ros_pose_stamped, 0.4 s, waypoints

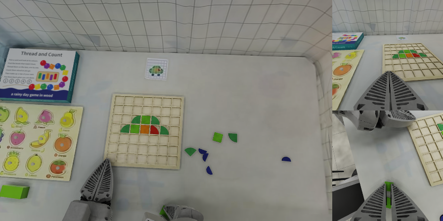R 361 1 23, 8 24 -97, 94 -33 0, 11. L 491 167 26, 85 -12 -51, -14 -99 0, 0. Camera 480 -10 683, 24 2 -97, 0 -100 -2
right_pose: {position: {x: 0.3611, y: 0.0008, z: 0.0234}, orientation: {x: -0.808, y: -0.574, z: -0.105, w: 0.076}}
right_gripper: {position: 0.0109}
left_pose: {position: {x: 0.4907, y: 0.1674, z: 0.0259}, orientation: {x: 0.866, y: -0.061, z: 0.496, w: 0.035}}
left_gripper: {position: 0.0000}

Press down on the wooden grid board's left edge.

right_pose: {position: {x: 0.3621, y: 0.0029, z: 0.0237}, orientation: {x: -0.825, y: -0.550, z: -0.108, w: 0.073}}
right_gripper: {position: 0.0282}
left_pose: {position: {x: 0.4906, y: 0.1672, z: 0.0260}, orientation: {x: 0.864, y: -0.064, z: 0.499, w: 0.031}}
